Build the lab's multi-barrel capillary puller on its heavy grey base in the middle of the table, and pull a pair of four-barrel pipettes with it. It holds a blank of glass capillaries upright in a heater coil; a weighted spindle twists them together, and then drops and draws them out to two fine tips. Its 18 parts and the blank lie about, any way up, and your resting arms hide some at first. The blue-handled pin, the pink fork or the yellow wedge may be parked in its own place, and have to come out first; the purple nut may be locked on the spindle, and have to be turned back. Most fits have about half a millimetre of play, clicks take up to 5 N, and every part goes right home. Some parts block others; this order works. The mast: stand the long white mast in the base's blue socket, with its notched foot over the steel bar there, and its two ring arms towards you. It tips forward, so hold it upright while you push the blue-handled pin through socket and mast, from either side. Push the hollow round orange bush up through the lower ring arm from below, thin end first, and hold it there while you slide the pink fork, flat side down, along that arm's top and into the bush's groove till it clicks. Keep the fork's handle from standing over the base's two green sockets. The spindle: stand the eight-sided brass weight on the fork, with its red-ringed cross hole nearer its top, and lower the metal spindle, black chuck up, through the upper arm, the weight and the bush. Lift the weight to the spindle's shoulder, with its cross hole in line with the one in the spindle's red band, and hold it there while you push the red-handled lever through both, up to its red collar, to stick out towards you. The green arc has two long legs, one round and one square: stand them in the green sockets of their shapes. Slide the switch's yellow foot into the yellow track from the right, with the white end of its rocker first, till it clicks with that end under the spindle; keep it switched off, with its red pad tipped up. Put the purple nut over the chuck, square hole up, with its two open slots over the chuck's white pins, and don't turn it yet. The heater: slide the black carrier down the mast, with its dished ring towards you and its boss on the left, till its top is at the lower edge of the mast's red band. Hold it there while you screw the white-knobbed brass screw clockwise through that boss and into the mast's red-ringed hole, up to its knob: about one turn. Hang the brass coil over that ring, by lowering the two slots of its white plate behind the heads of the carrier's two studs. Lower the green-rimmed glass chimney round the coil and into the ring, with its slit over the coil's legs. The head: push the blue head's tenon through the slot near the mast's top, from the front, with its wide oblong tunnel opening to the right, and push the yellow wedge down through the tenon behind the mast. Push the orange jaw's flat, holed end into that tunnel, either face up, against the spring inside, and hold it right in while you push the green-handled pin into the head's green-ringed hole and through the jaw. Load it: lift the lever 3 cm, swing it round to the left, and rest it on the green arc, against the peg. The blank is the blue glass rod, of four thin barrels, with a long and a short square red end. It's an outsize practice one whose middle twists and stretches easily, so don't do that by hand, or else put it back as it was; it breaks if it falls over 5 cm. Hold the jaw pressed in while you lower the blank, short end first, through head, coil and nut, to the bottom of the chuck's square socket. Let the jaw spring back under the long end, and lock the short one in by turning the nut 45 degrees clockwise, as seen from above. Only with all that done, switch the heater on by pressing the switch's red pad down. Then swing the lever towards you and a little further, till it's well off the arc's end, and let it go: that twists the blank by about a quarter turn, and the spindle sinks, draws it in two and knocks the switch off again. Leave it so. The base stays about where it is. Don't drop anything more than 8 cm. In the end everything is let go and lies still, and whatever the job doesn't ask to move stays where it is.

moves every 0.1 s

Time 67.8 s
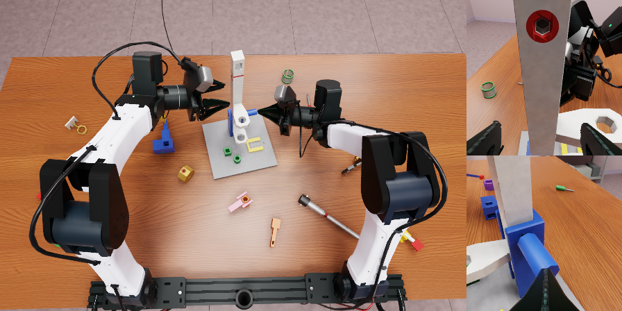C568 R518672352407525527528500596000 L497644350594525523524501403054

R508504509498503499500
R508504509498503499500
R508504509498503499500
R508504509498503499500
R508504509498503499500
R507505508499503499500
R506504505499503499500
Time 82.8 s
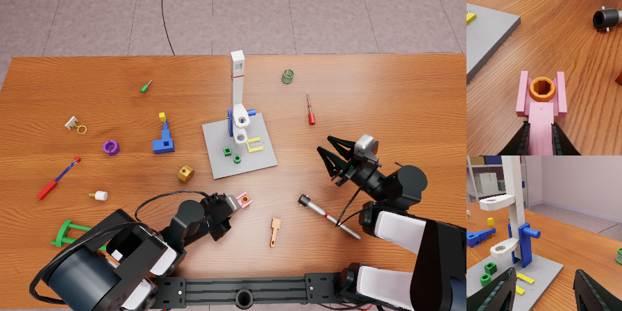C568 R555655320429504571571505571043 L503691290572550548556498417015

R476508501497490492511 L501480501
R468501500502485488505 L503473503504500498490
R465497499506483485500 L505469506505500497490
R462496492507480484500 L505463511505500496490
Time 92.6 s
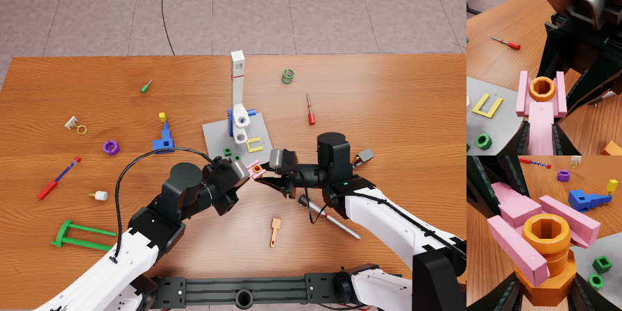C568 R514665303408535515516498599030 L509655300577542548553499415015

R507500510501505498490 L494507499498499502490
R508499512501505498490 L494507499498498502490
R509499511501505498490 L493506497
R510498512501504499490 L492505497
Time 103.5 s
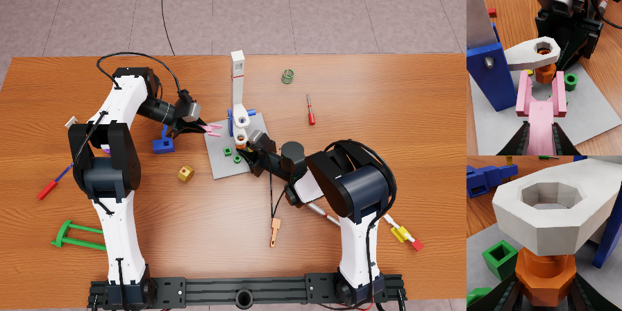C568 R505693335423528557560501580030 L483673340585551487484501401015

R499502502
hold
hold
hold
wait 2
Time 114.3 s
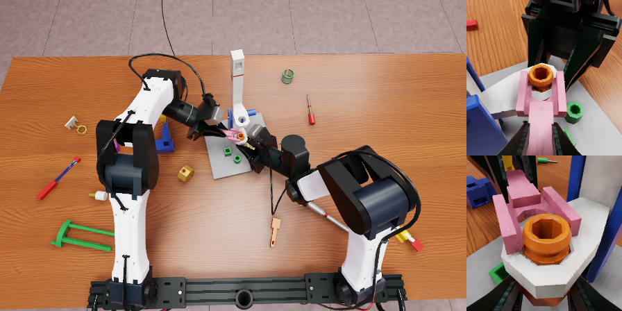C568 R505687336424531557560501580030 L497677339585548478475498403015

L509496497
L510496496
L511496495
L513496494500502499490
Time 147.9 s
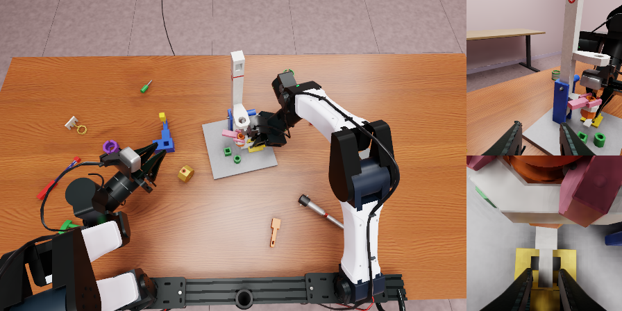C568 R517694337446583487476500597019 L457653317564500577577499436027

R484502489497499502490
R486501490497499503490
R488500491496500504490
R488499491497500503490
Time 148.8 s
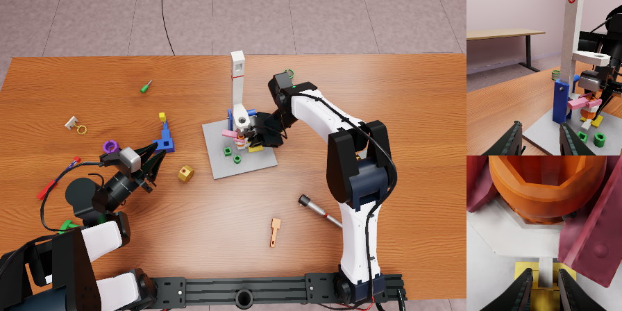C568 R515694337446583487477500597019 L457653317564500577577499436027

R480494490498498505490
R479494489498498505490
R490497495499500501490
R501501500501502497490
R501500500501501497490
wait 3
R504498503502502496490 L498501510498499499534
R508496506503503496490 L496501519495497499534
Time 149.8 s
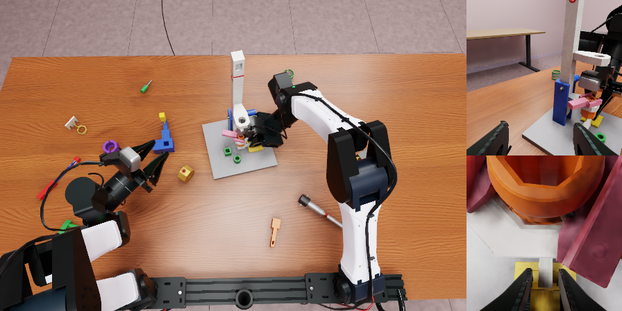C568 R515694337446583487477501597019 L457653318564501577577498436052

R508496506503503496532 L493502536491495500516
R507496506503502496532 L492502546490493501500
R518485510505502496523 L493500556489492505500
R530473515507503496500 L493502560486491507500
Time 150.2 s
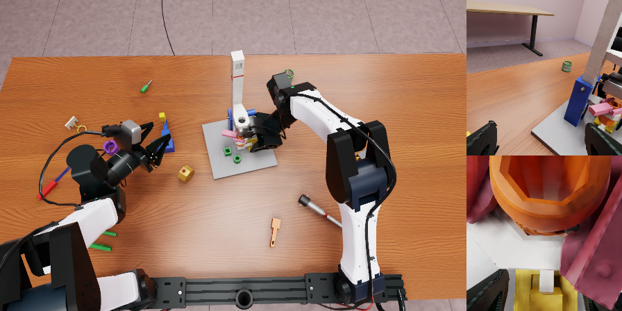C568 R515694336447583486477502597050 L455655333560515578580485442060

R541463516508502496500 L496501559486490510500
R549453520509502497500 L498500555486491513500
R544453524511503499500 L505513543481492515500
R535459523512504500500 L509523534478494516500
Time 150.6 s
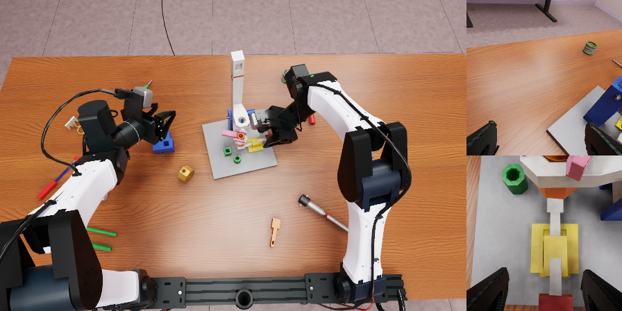C568 R525686337446583486479502598050 L457658347553541574585479452060

R525470522511507502500 L514538516473496519500
R520476524511511504500 L516548504469498520500
R520478528512517507500 L516548490468501524500
R522479525510521508500 L515545483468503526500
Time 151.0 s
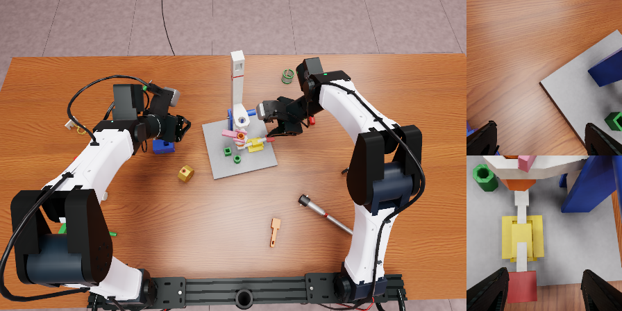C568 R527682345439579501487489599050 L465673343542578547589476460060

R527473525509525511500 L510535473469507529500
R531466527510528513500 L507529468470509530500
R538455525511531517500 L501519466474512530500
R542448522511532520500 L498512467476514529500
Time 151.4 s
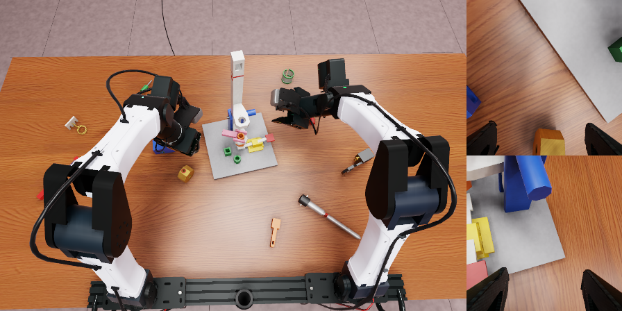C568 R532674355430565530514471595050 L469681328519598507589486458060

R544451510508531523500 L494504470479514526500
R545459500505529525500 L493500475482514524500
R544473484499526527500 L492500481487513520500
R544483475495524529500 L492501485489512517500
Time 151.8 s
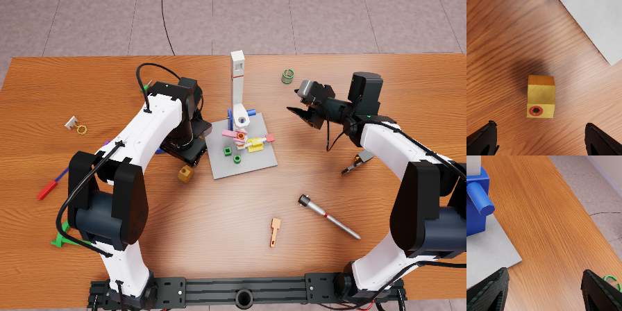C568 R542662355427539556544465583050 L468679318496599484585495447060

R541487465493521530500 L493510491493509512500
R538487458493518530500 L494519495496506508500
R533486450493515529500 L496518497497504505500
R529485446493513528500 L497515495496502504500
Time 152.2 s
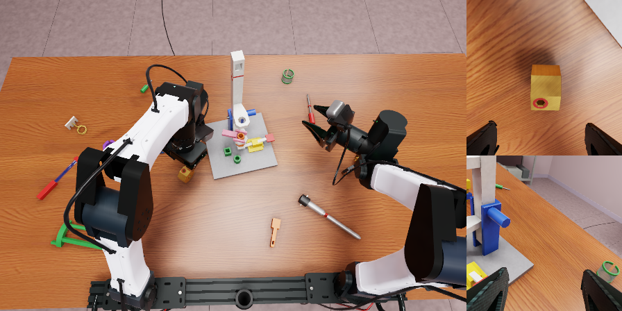C568 R551658340427516566563479575050 L466681317488598482582500443060

R523487446493510525500 L498513494496502503500
R519489449493509523500 L499512495496502502500
R515492460493507519500 L499511494496502502500
R513494469493507515500 L499511494496502502500
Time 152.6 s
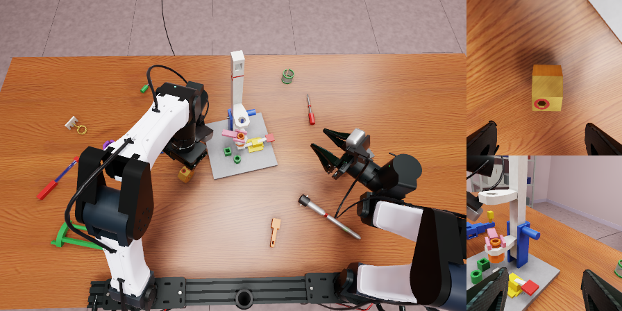C568 R552654323426503567567493574050 L466681317487597481582500443060

R513495485494507510500 L499511494496502502500
R513495495496508506500 L499511495496502502500
R514494503498508503500 L499511495496502502500
R515495504500509502500 L500509495497501502500
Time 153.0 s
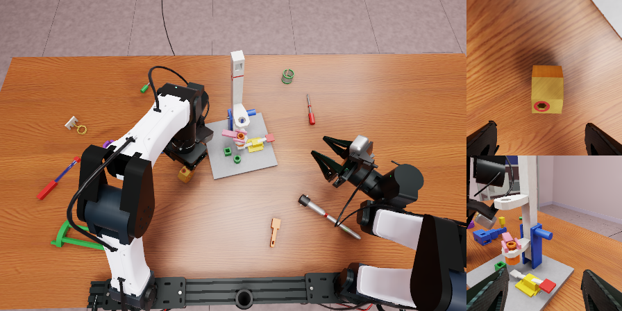C568 R552654319425501566566501575050 L466682317486597480582500443060

R515495505501509501500 L500507496
R515496506501509501500 L500507496
R515497506500509501500 L500506495
R516497506500509501500 L499506495
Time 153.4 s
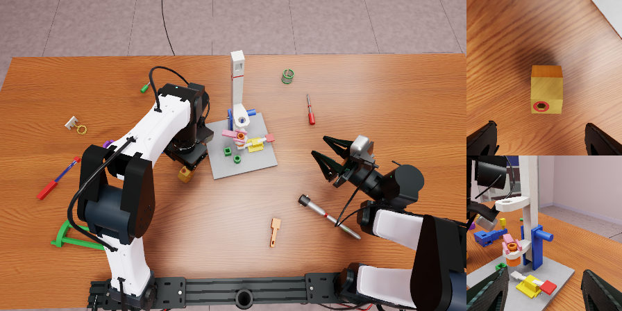C568 R552654319425501566566501575050 L466682316486597480582500442060

R516498506500509501500 L500506496
R515498506500510500500 L500506496
R515498506500510500500 L500506497
R515498506500510500500 L500506496
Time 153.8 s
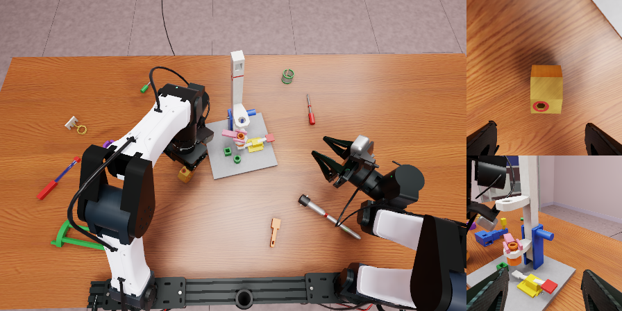C568 R552654319425501566566502575050 L466682316486597480582500442060

R515497507501510500500 L500506496
R515497507501510500500 L500506496
R515497507501510500500 L499506496
R515497507501510500500 L500506496
R515497507501510500500 L500505497
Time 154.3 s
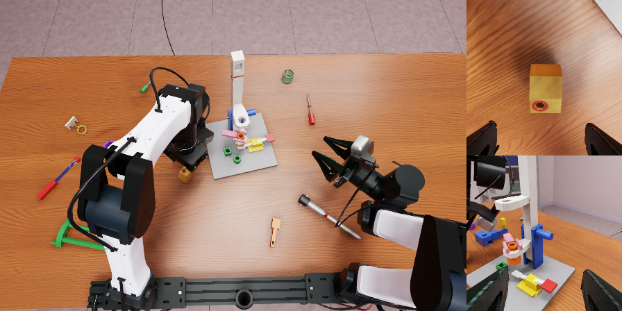C568 R553654319425501566566502575050 L466683316486597480582500442060

R514497506501509500500 L500505498
R511497505501507500500 L499505498
R507498504501505500500 L499505498
R505498503501504500500 L499505498
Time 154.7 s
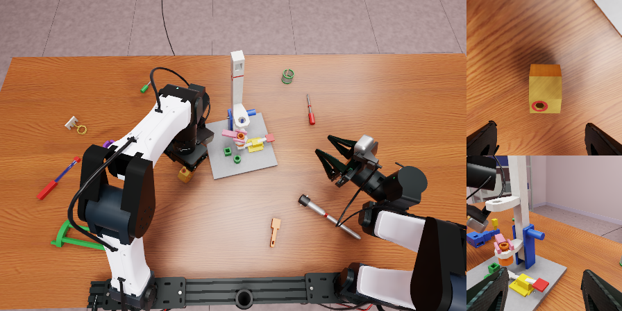C568 R555653320428501569569502572050 L466683316486597480582500442060

R504498503500503500500 L500505498
R504499502 L500505498
R504499502 L500504498
R504499503 L500503498
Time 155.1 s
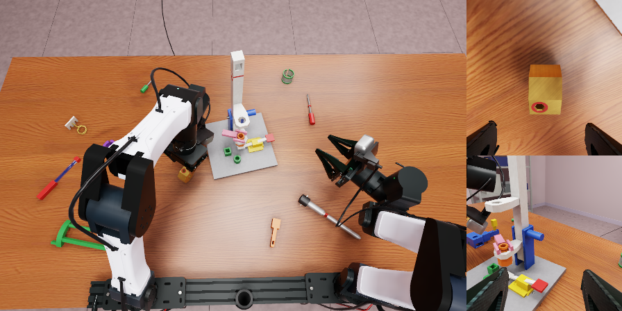C568 R555653320428501570570501572050 L466683316485597479582500442060

R504500503 L500503498
R504500503 L500503499
R504499503 L500502499
R504499503 L500502499
R504499503 L499512498
R504499503 L499523496500499501500
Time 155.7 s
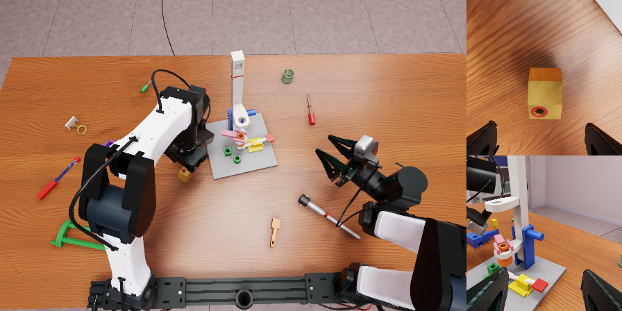C568 R555653320428501570570502572050 L466685316486597480581500442060

R504499503 L497529493
R504499502 L496531491
R503499502 L497520493
R501499501 L498509496
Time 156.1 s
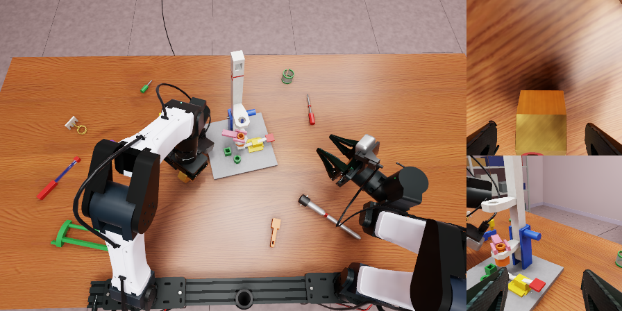C568 R555653320429501571571502571050 L465694314485597479581500442060

R501500501 L499502499
hold
hold
L500501500501498500460
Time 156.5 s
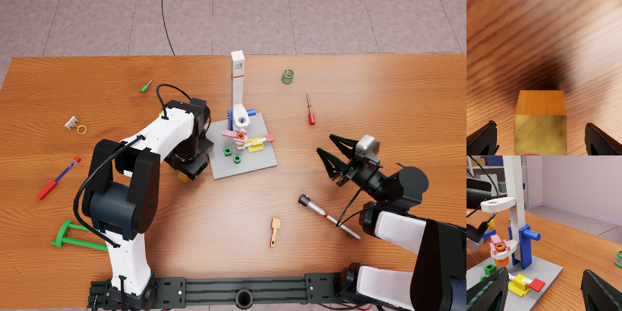C568 R555653320430501571571502570050 L465694314485597479581500442050

L500501500501498500460
L499500499500498500461
L499499500500499500474
L499500500500499500474
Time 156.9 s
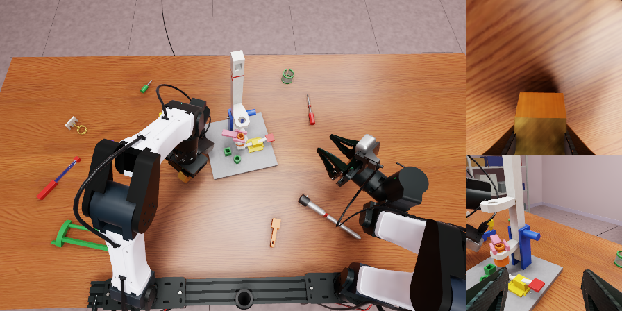C568 R556653320430501571571502570050 L465694314485597479582500442027

L499500500500499500474
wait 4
R496499503500498499515 L499489500
R492499505499496498515 L500479500
R484494507499493496507 L501468502502499499490
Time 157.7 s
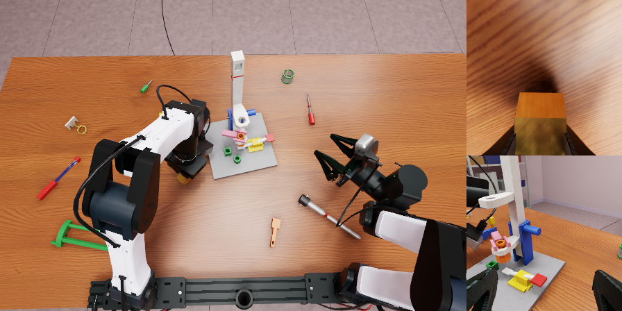C568 R555655320429504570571507570064 L465693311484595475582499443027

R477486509501489493500 L503458507506499496490
R468476506504485491500 L506458513513498490490
R463471503507482490500 L509458513517498484490
R459466495508480490500 L512464509518500478490
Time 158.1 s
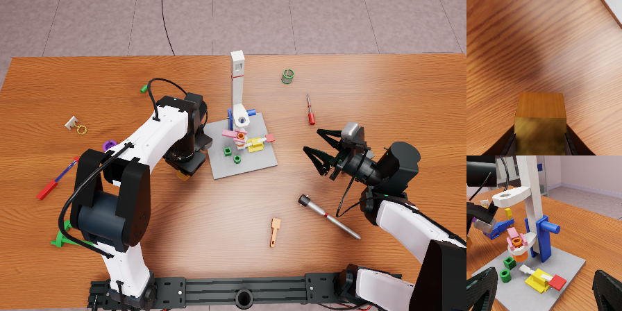C568 R547653322421514560561511578064 L466686313491598484583498444027

R456463489508478490500 L513472500516503475490
R455457479510476491500 L520481495512511473490
R455453473511475492500 L528485495511519471490
R458451464512475494500 L534486495511524470490
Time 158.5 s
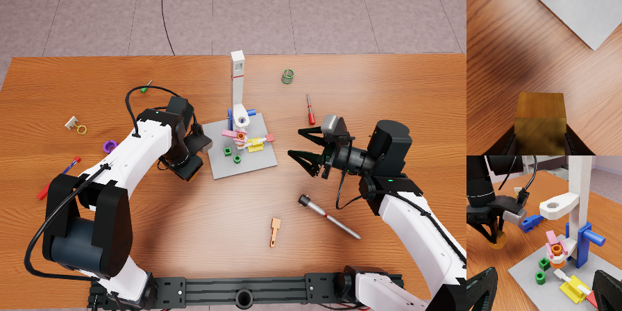C568 R534646315412524541545512589064 L470685311513599494576486436027

R460449458512474495500 L536484495512527470490
R465451455512476497500 L535480495514527471490
R469452455513477498500 L533477497515527471490
R477459461512481500500 L532475496517526472490
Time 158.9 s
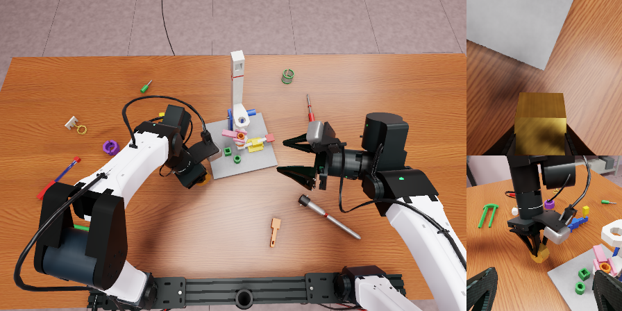C568 R525635302407530523526510596064 L479686309534594496554477419027

R482465467511484501500 L531474496518525472490
R487474479509488502500 L531471494520526471490
R490480486508491503500 L532468493521527470490
R493483491506493504500 L533465491525529468490
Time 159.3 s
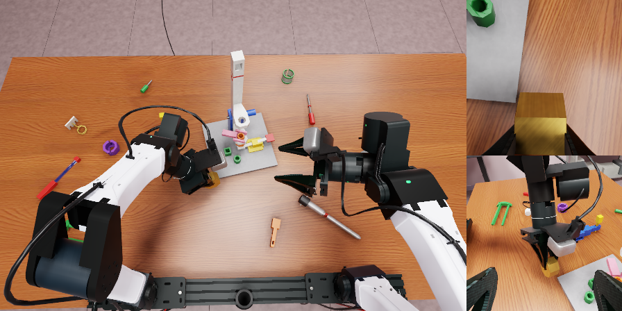C568 R522631297406530517520505598064 L486684306553585499528481406027

R494485492505494504500 L534461488529531465490
R493485492504494504500 L533456484533532463490
R494485492504494504500 L532452480536533461490
R494485492504494504500 L530447482540532463490
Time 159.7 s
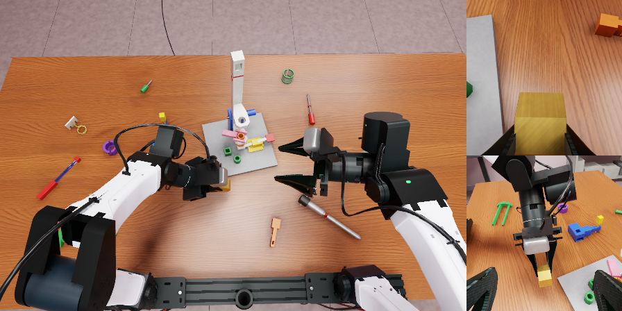C568 R522631297406530517519505598064 L494680301575566502498505400027

R494485492504494504500 L527444485543530464490
R494486492504495503500 L526437498548525469490
R494486492504495503500 L526432506551521473490
R495487493504495503500 L525426506552518477490
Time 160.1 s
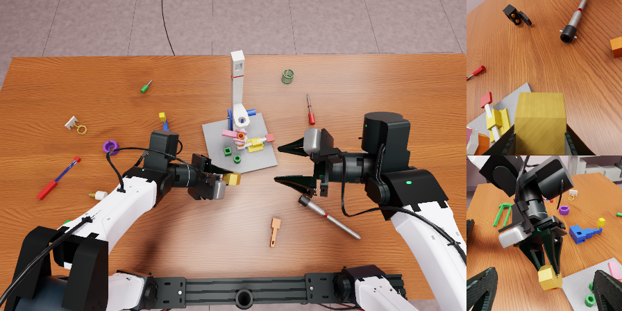C568 R522630296406529516518504598064 L501666305589543514485556418027

R495488495503496503500 L524424500550517480490
R495489495503496503500 L522424489548516482490
R496490495502496502500 L519424484547515483490
R496490495503496502500 L515429477542514485490
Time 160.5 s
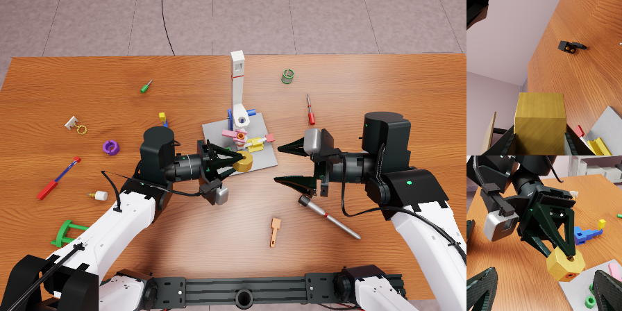C568 R522630296405529516517503598064 L507645307596518521491592463027

R496490496503496502500 L512435474538513487490
R496491496502497502500 L508448473530511490490
R496491496502497502500 L506457475525509493490
R496491496502497502500 L503471481516507495490
